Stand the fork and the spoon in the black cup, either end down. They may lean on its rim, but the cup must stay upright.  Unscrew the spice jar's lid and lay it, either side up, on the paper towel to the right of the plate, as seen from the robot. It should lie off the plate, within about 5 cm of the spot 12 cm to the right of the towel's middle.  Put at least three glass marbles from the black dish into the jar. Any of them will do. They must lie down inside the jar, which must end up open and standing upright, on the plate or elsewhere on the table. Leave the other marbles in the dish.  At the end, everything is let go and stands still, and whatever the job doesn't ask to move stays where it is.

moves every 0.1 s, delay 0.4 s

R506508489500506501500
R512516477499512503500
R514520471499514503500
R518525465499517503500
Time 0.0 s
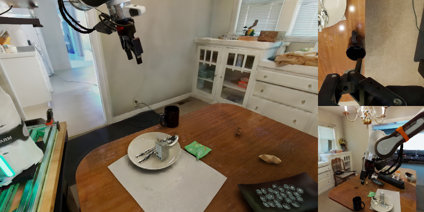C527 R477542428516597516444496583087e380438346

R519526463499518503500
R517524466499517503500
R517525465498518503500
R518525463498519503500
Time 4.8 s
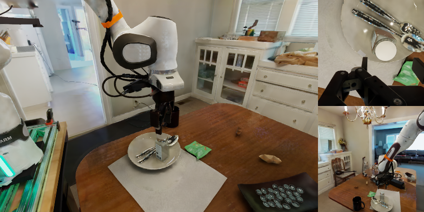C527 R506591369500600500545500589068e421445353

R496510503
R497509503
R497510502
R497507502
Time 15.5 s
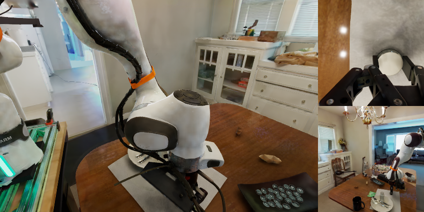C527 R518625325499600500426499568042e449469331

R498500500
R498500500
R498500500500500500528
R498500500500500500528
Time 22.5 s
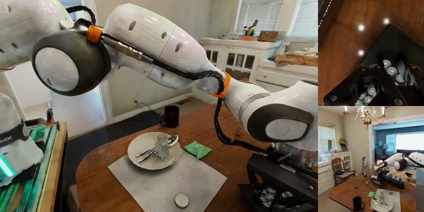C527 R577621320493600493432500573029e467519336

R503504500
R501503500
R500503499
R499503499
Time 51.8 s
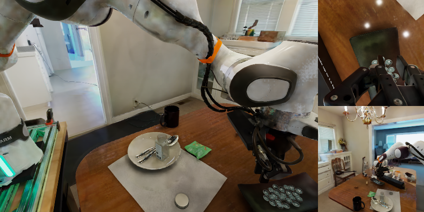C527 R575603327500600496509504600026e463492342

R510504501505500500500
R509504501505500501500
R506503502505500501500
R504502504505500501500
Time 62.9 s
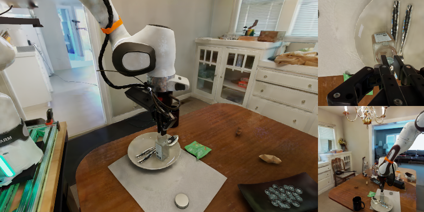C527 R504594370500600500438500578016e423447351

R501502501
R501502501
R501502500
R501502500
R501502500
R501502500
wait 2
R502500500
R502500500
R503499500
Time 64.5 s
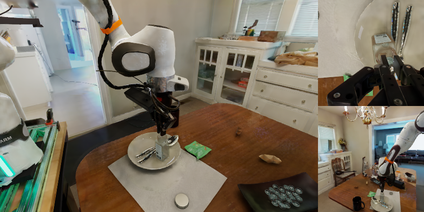C527 R504594370500600499438500578016e423447351

R477488494
R463493491
R452498488500500501500
R456499489
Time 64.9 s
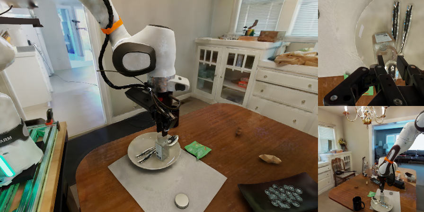C527 R504594370500600500438500578027e423446351

R465510491
R476520493
R483528495
R487531496
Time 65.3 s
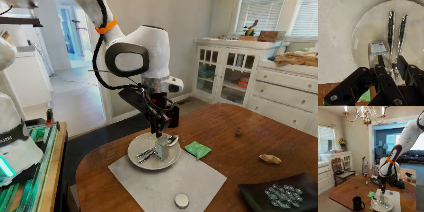C527 R497595368498600499438500579027e421445351

R491530497
R494521498
R495517499
R497513500
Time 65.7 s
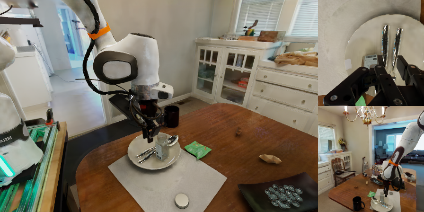C527 R491600367499600499439500579027e421445351

R497512500
R497511500
R498511501
R498510501
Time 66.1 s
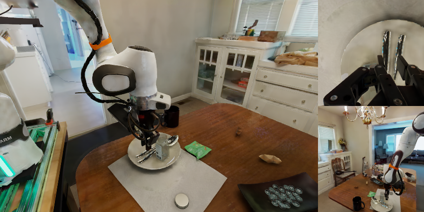C527 R489608366498600500438499579027e427449351

R498510501
R499508501
R500505502
R500502502
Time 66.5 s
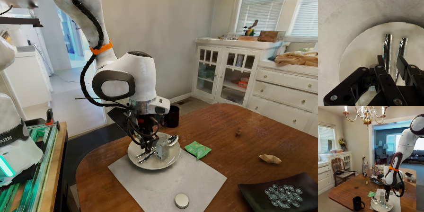C527 R488611366498600500438499578027e430450351

R501501502
hold
hold
hold
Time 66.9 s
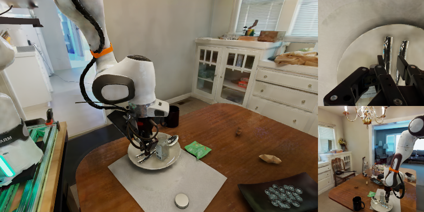C527 R488613366498600500438499578027e432452351

hold
hold
hold
hold
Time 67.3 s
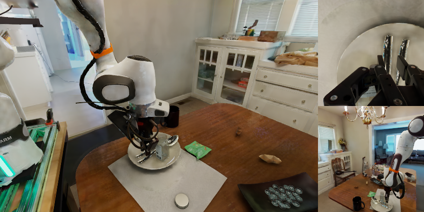C527 R488614366499600500438500578027e432452352

hold
R498508499
R497514498
R496519498
R497517498
R498515499
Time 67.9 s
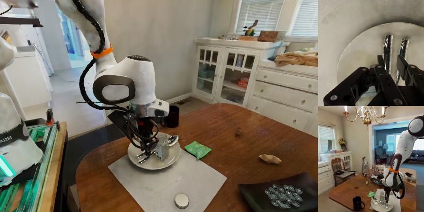C527 R488614366499600499438500578027e433452352

R500512500
R502511500
R502510500
R502510500
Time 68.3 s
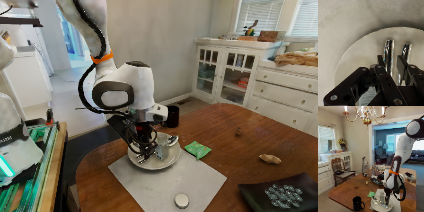C527 R487619365499600499438500578027e436455352

R502511501
R502510501
R503507501
R503504501
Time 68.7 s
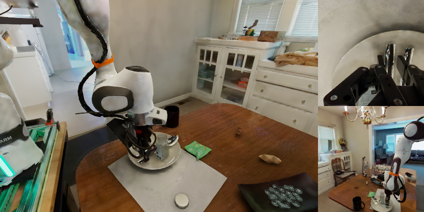C527 R487621365499600499438500578027e438457353

R503502500
R502501500
R502501500
hold
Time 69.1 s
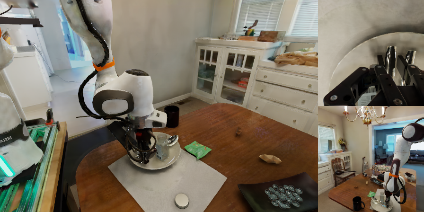C527 R487623365499600500438500578027e440458353

hold
hold
hold
hold
hold
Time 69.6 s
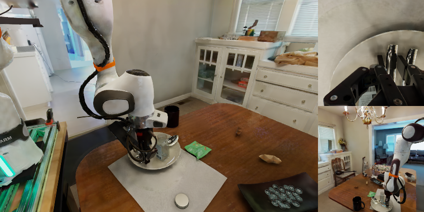C527 R487623365499600500438500578027e440459353

R498501501500500501472
R497501502500500501472
R497501502500500501475
R496502502500500501483
R496502502500500501483
R496502502500500501483
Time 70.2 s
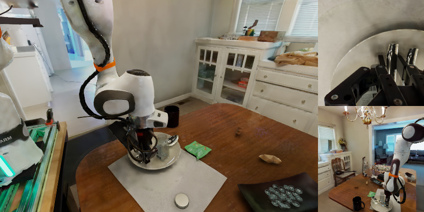C527 R488623365500600500438500578021e440459353

R494490504
R492477506
R492460507
R492443507
R492426505
R491417502500502501490
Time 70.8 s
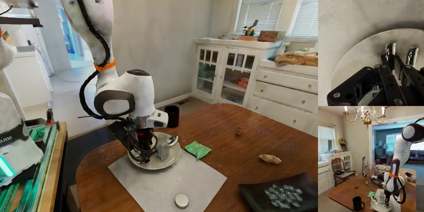C527 R488623366499600500438500578017e440458353

R486419504500504504490
R482425508500506507490
R478437517499508512490
R477447526499511516490
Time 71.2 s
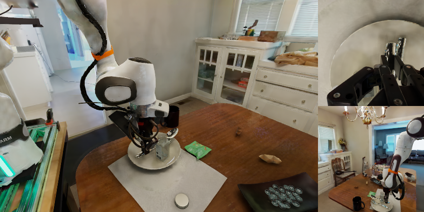C527 R488613369498600499438499578016e431452353

R481454534498514518490
R486458540498516520490
R491460544498516521490
R494461546499516521490
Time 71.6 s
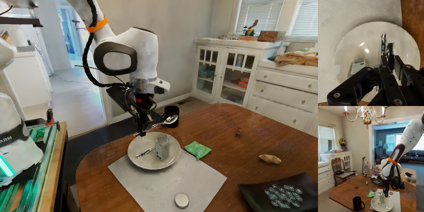C527 R483592373486599497445495583016e415443352

R498464547499517522490
R501466548499517522490
R505467549499517523490
R508467551499517523490
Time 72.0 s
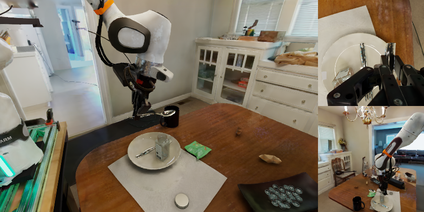C527 R479582382469595497459489590016e413442353

R511468551500517524490
R514468552500516524490
R517468551500516524490
R520468551500516524490
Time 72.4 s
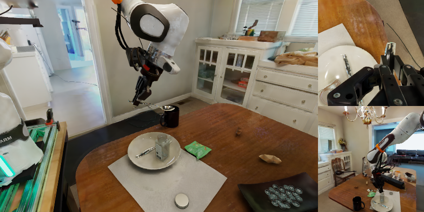C527 R478572393449586500477486596016e420445356

R523469551500517524490
R525469550500517523490
R521476538501512517490
R523477537502511517490
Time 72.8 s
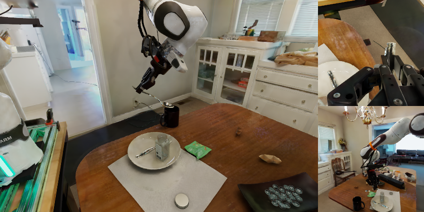C527 R481563407430571509500487599016e433454359

R524474539501512519490
R519476532502510515490
R522479533502510515490
R523480533502510515490
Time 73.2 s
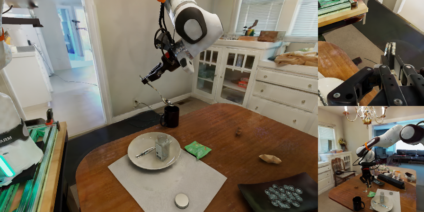C527 R487558418420558518516492598016e445465361

R519481529503508513490
R517486529503507511490
R515489527503506509490
R512490527504505508490
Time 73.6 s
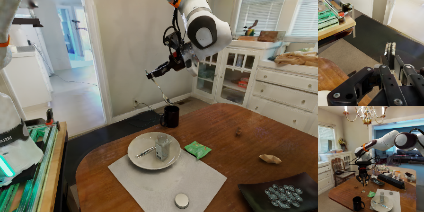C527 R491555425416548525527497596016e452473362

R509491524504504506490
R507492520504503504490
R505491517504502503490
R504490515505501502490
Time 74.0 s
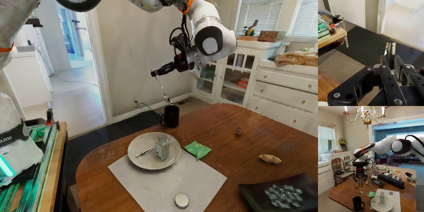C527 R495555432413540530534502594016e457483364

R503489514505501502490
R503489514505501502490
R503489513505502502490
R503488511504502502490
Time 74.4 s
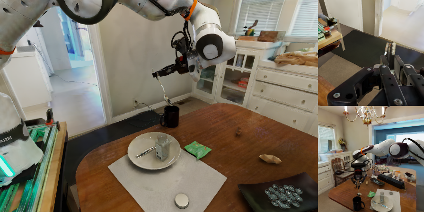C527 R496557436413537532536503593016e459488365

R503487509504502502490
R503486507505502502490
R503485507505502502490
R503485506505502501490
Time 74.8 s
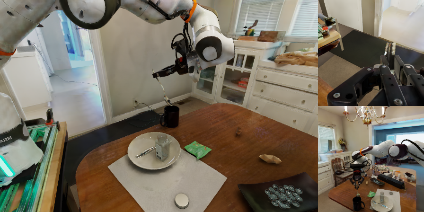C527 R496559438413537532535503593016e459490366

R503485506505501501490
R502486504504501501490
R501490501503501501490
R501494499
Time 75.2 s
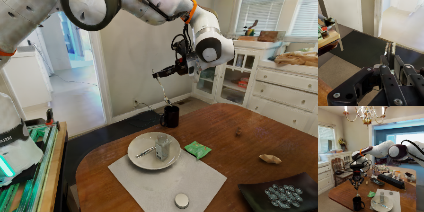C527 R496559439413536532536503593016e460491367

R500498498
R499499498
hold
R498501500
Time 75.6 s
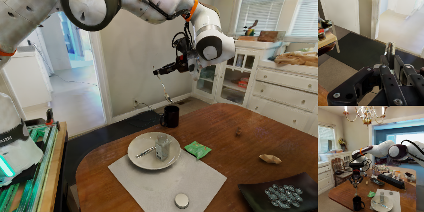C527 R497556441413535534537500593016e460491366

R498501501
R498501500
R498501500
R498501500
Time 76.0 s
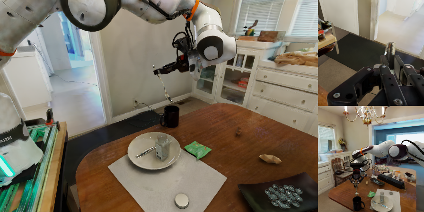C527 R497555440413534535537500593016e460491366

hold
hold
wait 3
R501513500
R502527499
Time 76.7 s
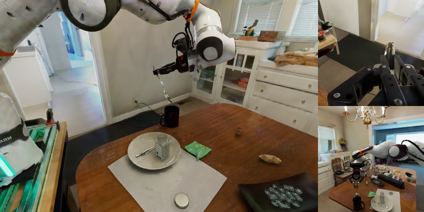C527 R497555440412533535537500593016e460491366

R504540498
R507550497
R510555495
R513553495
R514542496501498497490
R515536497501498496490
R514532497500497496490
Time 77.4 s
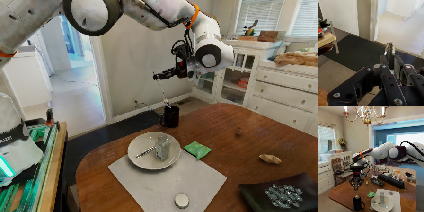C527 R496563440412532536538502592016e461494366

R512530497500497496490
R510527497500497497490
R508524497500497497490
R507521496500497497490
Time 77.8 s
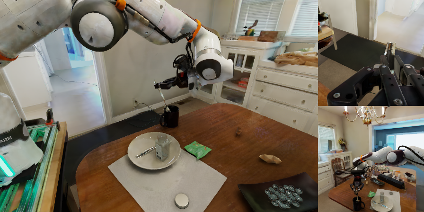C527 R498573439413531537539501592016e463502366

R506520495500497497490
R505519495500496497490
R504519495500496497490
R504517496500496498490
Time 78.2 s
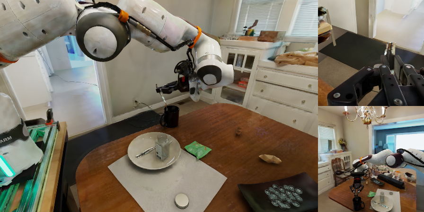C527 R500579440413532537540501592016e464507367

R503514495500496498490
R503511495500497498490e500516504
R503510494500497498490
R503508494500497498490
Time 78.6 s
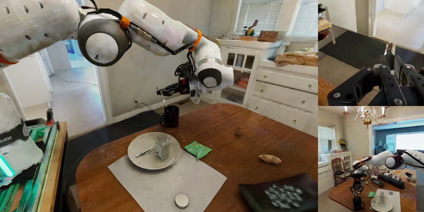C527 R500582440413532537540501592016e464510367

R503508494500497498490
R503507496501497497490
R503505498501498498490
R503502499
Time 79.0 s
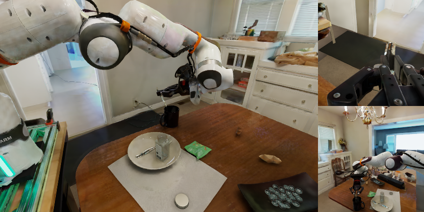C527 R500583440413532537539501592016e464512368

R503499500
R502499500
hold
hold
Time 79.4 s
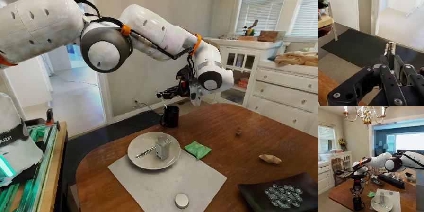C527 R500585439412533535537501593016e464515368

hold
hold
R499500499500500500520
R499499500500500500520
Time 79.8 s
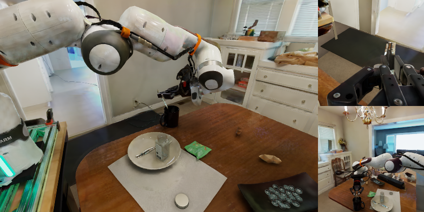C527 R501585439412534534537500593016e464516369

R499499500500500500520
R499499500500500500512
R503491489
R507482478500499499500
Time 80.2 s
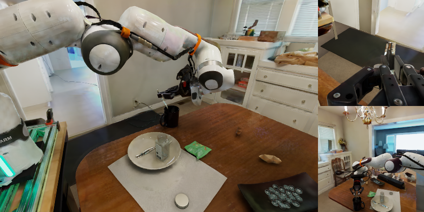C527 R501585439412534534537500593020e464516369

R507478469500497495500
R507476463501496492500
R500480461501493488500
R492486461501490485500
